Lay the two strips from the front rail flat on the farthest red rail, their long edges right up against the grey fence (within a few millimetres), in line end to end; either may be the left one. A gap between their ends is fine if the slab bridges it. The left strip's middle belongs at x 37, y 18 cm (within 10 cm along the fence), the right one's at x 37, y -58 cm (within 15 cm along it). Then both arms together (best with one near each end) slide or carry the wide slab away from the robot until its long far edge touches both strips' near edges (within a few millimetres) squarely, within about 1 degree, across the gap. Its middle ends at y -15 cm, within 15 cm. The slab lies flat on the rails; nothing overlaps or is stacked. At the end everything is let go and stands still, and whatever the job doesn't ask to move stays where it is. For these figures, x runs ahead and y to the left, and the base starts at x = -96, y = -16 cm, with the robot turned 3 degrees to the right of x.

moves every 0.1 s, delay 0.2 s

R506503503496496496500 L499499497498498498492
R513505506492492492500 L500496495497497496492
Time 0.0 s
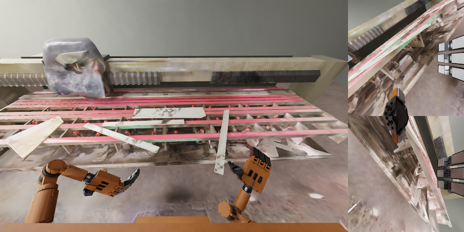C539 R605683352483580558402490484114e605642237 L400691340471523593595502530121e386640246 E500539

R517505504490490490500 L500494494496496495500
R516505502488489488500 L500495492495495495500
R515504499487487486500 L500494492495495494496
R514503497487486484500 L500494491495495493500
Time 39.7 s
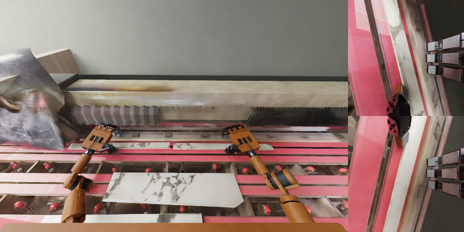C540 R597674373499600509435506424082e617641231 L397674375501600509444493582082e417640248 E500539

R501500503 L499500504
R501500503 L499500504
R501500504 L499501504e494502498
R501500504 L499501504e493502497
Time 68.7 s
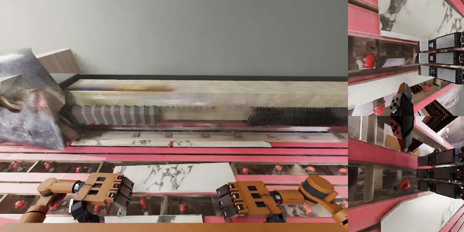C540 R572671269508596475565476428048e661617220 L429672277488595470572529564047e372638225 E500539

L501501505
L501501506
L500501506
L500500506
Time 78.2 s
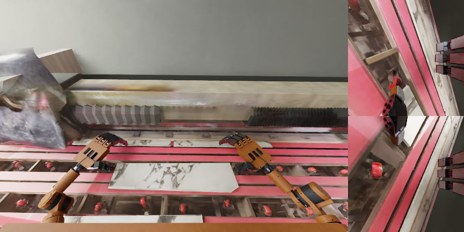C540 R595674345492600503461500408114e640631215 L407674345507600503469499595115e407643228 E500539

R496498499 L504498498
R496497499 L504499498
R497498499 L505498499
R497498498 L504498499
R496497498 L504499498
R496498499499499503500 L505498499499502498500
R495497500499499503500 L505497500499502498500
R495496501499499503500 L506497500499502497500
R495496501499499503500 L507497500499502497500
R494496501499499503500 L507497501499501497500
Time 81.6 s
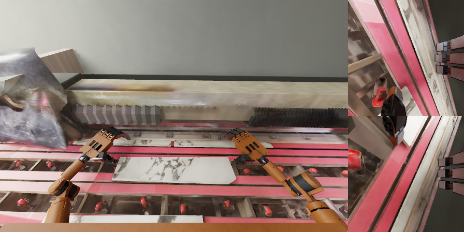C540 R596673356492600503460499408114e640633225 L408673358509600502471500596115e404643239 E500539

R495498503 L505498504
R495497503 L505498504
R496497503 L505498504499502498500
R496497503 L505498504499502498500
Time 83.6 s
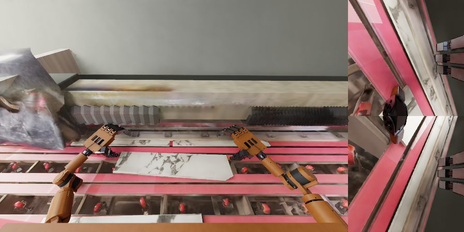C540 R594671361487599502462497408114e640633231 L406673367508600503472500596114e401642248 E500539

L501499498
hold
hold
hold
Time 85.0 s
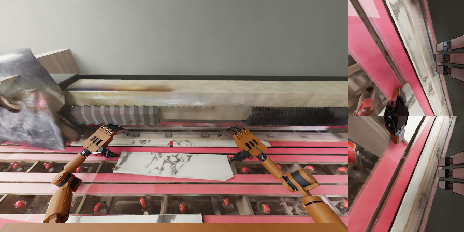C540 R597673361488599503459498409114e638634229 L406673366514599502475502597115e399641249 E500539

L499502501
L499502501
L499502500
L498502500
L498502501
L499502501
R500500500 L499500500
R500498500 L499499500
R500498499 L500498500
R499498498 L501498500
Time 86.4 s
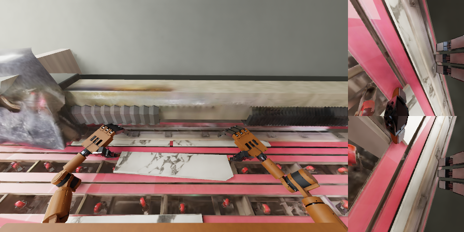C540 R596672360488599503459498409114e638634229 L405673366512599502475501597115e399642249 E500539

R496499500 L504500500
R495499500 L504500499
R495499500 L504499499
R496498500 L504499500
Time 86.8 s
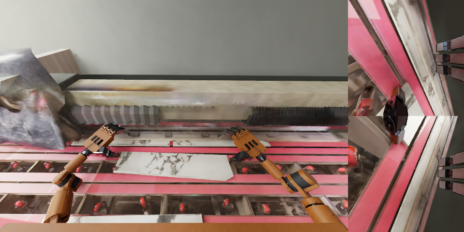C540 R595673360490599504458499409114e638634228 L407672366512599502475501597115e400642249 E500539

R496497500 L503499500
R496497499 L502498500
R496496499 L502497500
R496496499 L502497500
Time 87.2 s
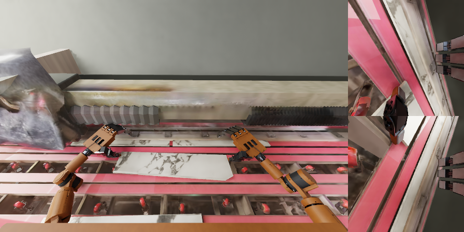C540 R595673360491600504458500409114e638634228 L408672366512599502475501597115e401642248 E500539

R495497499 L502498499
R495496499 L502498499
R497497499
R497498499
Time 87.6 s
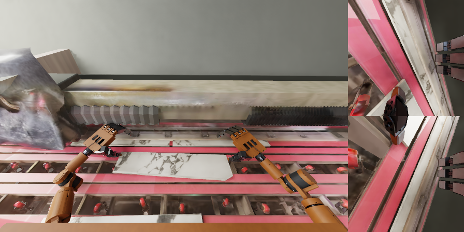C540 R594672360492600504458500409114e638634227 L409671366512599502475501597115e401642248 E500539

R497499499
R497499499
R497498499
R498499499
R498499500
R497498500
R497498499
R497499499
R499500499 L495501501
R501501499 L490501502
R502502499 L488500502500500501500
R503503499 L486500502
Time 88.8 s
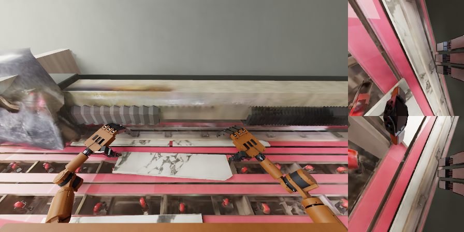C540 R594672360491600503458499409114e638634227 L409671365512599502475501597115e401642248 E500539

R504503499 L492505501
R504503500 L498508501
R502503500 L501506500
R501503500 L502504500
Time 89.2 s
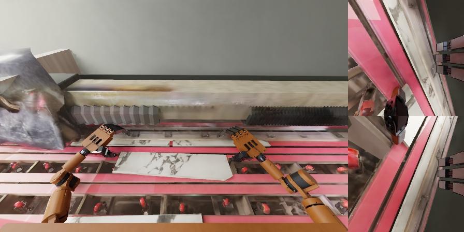C540 R594673359489599503459498409114e638634228 L404672366511599502475501597115e398642249 E500539

R500501500 L503503500
R498500500 L504501500
R497500500 L504501500
R497500500 L505501500
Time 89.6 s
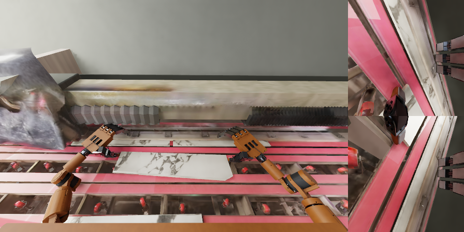C540 R595673359488599503459498409114e638634228 L405673366512599502475501597115e398641250 E500539

R496500500 L505501500
R495500500 L505501500
R496499500 L504500500
R496498500 L504500499
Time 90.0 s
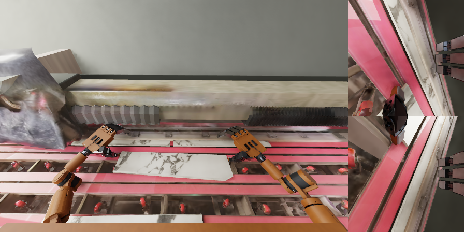C540 R595673360489599503458499409114e637634228 L406672367511599503474500597115e399642249 E500539

R495498499 L504499499
R495498499 L504498500
R496497499 L504498499
R496496499 L503497499
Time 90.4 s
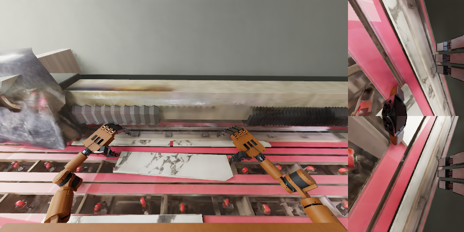C540 R594673360491600504458500409114e637634228 L407672367511599503474500597115e400642249 E500539

R497495499 L501497500
R497496499 L500498500
R497497499
R497498499
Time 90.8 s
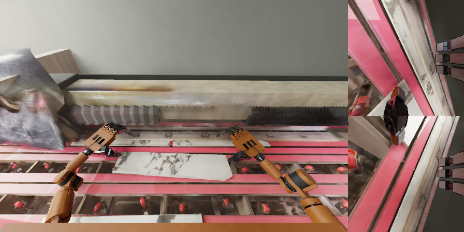C540 R594672360492600504458500409114e638634227 L409671366511599502475501597115e401642248 E500539

R497498499
R498499499
R498499499
R497498499
R497498499
R497499499
R499500499 L495500501
R500500499 L490500501
R500501499 L487499501
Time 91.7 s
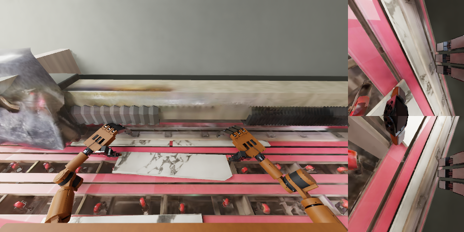C540 R593672360492600504458500409114e638634227 L409671366511599502475501597115e401642248 E500539

R501502499 L484499501
R502503499 L488502501
R503503499 L493504500
R502503499 L497505500
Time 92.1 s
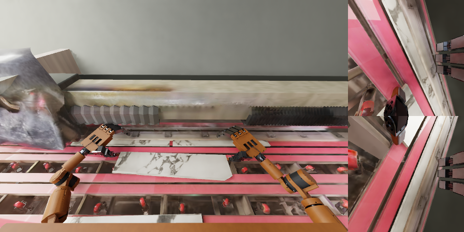C540 R594672359490599503459499409114e638634227 L404672366511599502475501597115e398641249 E500539

R502503500 L499505500
L500504500
R500501500 L501503500
hold
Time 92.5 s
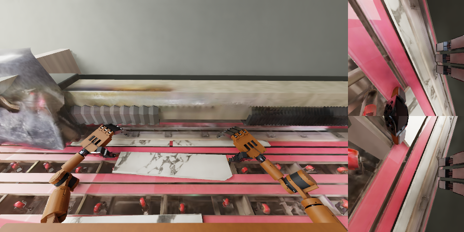C540 R594673359489599503459498409114e637634227 L402673366511599501475501597115e396641250 E500539

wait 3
L501500501
R499500500 L503499500
L504500500
L504501500
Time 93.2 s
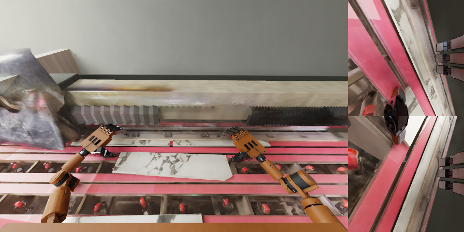C540 R594673359488599503459498409114e637634228 L402674366511599502475501597115e397641250 E500539

R499500500 L505500500
R498500500 L505500500
R497500500 L504500499
R496500500 L504500499
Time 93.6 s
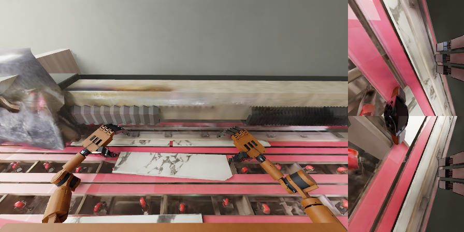C540 R594673359488599503459498409114e637634228 L404673367511599502475501597115e398641250 E500539

R496500500 L504500500
R496500500 L503501500
R497500500 L503501499
R498500500 L502500499
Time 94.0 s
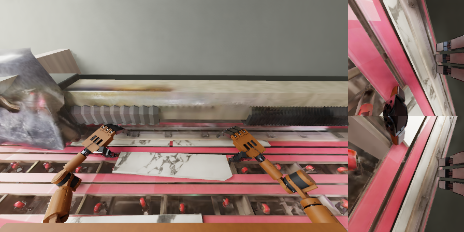C540 R594673359489599503458499409114e637634228 L405673367510599503474500597115e398641250 E500539

hold
hold
R498500499
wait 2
R498499500 L502500500
R497499500 L503499500
R497498500 L504499499
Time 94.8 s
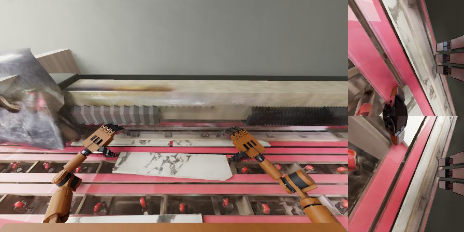C540 R593673360489599504458499409114e637634228 L405673367510599503474500597115e399641249 E500539

R497498500 L505499499
R497498499 L505498499
R497497499 L505498499
R496497499 L505497499
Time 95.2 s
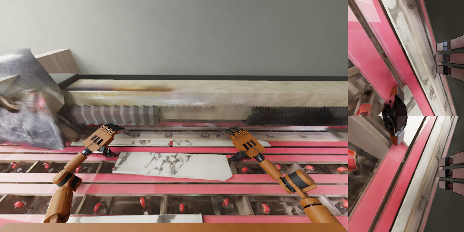C540 R593673360490599504458499409114e637634228 L405673367509600503474499596115e399642249 E500539

R496497499 L504497499
R497496499 L504497498
R497497499 L504496498
R496497499 L504497498
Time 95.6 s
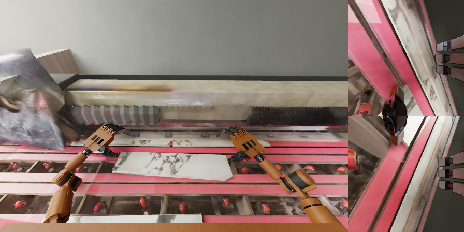C540 R593673360492600504458500409114e637634227 L405673367508600503473499596115e400642249 E500539

R496497499 L504498498498501498500
R497498499 L503498499498501498500
R497499499 L504499499
R496498499 L504498498
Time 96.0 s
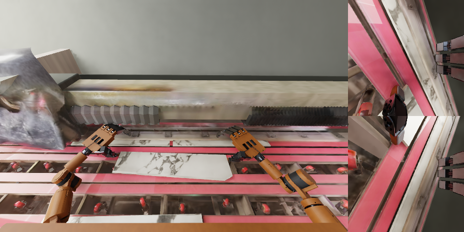C540 R594672360493600504458500409114e638634227 L405673367507600502473500596115e400642248 E500539

R496498499 L504498498
R497498499 L504499498
R497498499 L503498499
R496498499 L504498499
R495497500 L505498499
R495497500 L505497499
R494497501 L506497499
R494497502 L505497500
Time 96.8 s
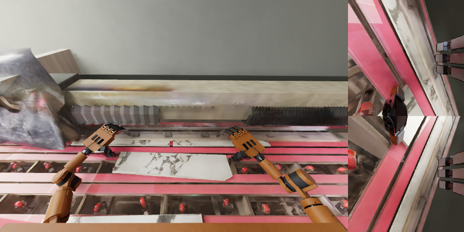C540 R593672360493600504458500409114e638634227 L405673367507600502473500596115e400642248 E500539

R495497502 L505497501
R495497502 L505497501500501497500
R495498502 L504498500499501497500
R495498502 L505497500
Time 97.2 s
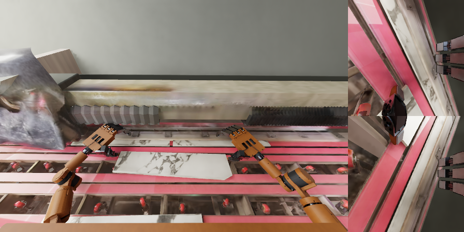C540 R593672361494600504457501410114e638634228 L405672368506600502473500596115e400642249 E500539

R495498503 L505497501
R496497503 L504498501
R496497502 L504498501
R495498502 L505498500
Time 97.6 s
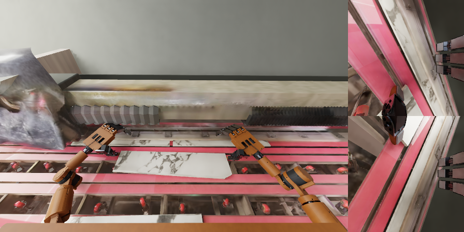C540 R593672363493600504457501410114e637634230 L405672369506600502473500596115e400641250 E500539

R495498503 L505497500
R495498503 L504497501
R496498502 L504498501499500498500
R496498502 L504498501
